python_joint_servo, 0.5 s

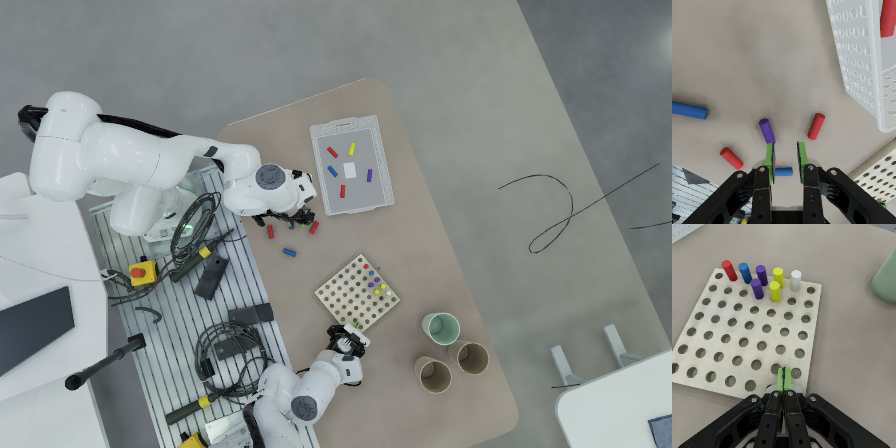R joints 17 1 16 -166 2 205 0, 420 -152 30, 55 34 -76, 53 -85 0, 0. L joints -35 -17 9 -157 -13 147 -72, 363 207 51, 4 -20 -98, 84 -53 14, 29. Camera 406 -19 1437, 5 13 -99, 94 -35 0
right.servo_j([0.296, 0.010, 0.274, -2.895, 0.033, 3.579, -0.006])
right.gripper.move(0.000)
left.servo_j([-0.606, -0.304, 0.153, -2.741, -0.221, 2.559, -1.256])
left.gripper.move(0.029)

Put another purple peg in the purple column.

right.servo_j([0.296, 0.015, 0.274, -2.895, 0.034, 3.578, -0.008])
left.servo_j([-0.585, -0.289, 0.251, -2.718, -0.400, 2.430, -1.119])
